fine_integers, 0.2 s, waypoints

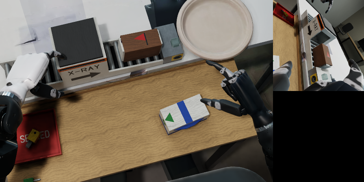R 428 -140 165, 44 87 -22, 66 -14 74, 90, tips -22 59 177, -19 165 182, -23 86 125, -40 84 125, -57 84 117. L 505 189 170, 4 -65 -76, 97 -16 18, 77, tips 21 77 170, 21 170 173, 26 105 118, 46 107 114, 62 108 107. Camera 123 74 1121, 31 -5 -95, -17 -99 0
42799,-14010,16484,-12939,-19473,-18622,9000,-2231,5909,17697,-1911,16508,18222,-2252,8646,12480,-3961,8364,12476,-5742,8399,11673,50479,18913,16956,19670,15624,-5352,7702,2093,7668,17001,2056,17038,17348,2587,10476,11842,4636,10690,11390,6169,10820,10738

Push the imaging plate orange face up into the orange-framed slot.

42799,-14010,16484,-12939,-19473,-18622,9000,-2231,5909,17697,-1911,16508,18222,-2252,8646,12480,-3961,8364,12476,-5742,8399,11674,52821,17702,17115,20430,15993,-5758,7354,2093,7667,17001,2056,17039,17348,2587,10476,11842,4636,10690,11390,6169,10820,10738
